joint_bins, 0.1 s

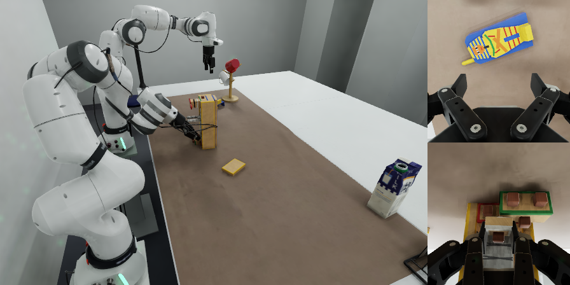R joints -67 -29 124 -123 -37 150 -76, 396 83 51, 68 -10 -73, 14 99 -1, 31. L joints 7 15 5 -87 -1 102 11, 619 572 239, -1 0 -100, 7 -100 0, 87. Camera 146 -903 647, 28 80 -53, 95 -33 0

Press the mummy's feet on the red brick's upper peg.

129 128 127 128 127 128 128 1 128 128 128 128 128 128 128 252
